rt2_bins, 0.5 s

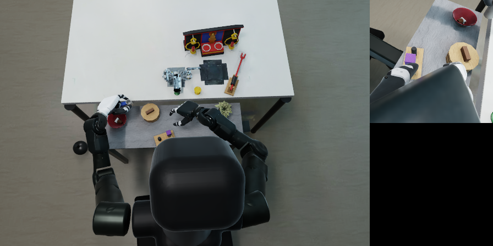R 409 22 65, -16 73 -66, 94 32 14, 40, tips -30 55 207, -22 109 201, -28 70 135, -50 80 129, -71 91 124. L 499 222 83, 36 -68 -64, 92 37 12, 25, tips 13 61 214, 7 107 209, 19 64 148, 41 72 143, 64 83 142. Camera 33 -11 1188, 30 -2 -95, -6 -100 0

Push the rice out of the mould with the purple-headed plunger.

0 107 116 115 146 135 120 129 128 128 128 128 128 128 128 128 128 128 128 128 128 128 128 128 128 128 128 128 128 255 128 128 128 128 128 128 128 128 128 128 128 128 128 128 128
